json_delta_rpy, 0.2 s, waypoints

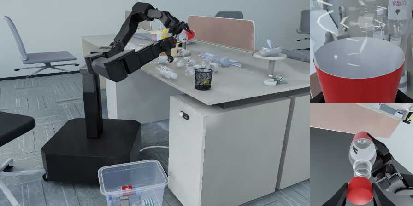R 455 -116 958, 46 89 8, -83 46 -32, 29. L 539 47 969, 78 -32 -54, -46 31 -84, 58. Camera 528 -1825 1189, -10 93 -34, 99 11 0

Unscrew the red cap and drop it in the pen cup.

{"right": {"position": {"x": -0.9, "y": -1.1, "z": 1.1}, "rotation": {"roll": 0.2, "pitch": 0.0, "yaw": -0.2}, "grip": 0.18}, "left": {"position": {"x": 0.9, "y": 1.9, "z": 1.1}, "rotation": {"roll": 0.0, "pitch": 0.0, "yaw": 0.3}, "grip": 0.47}}
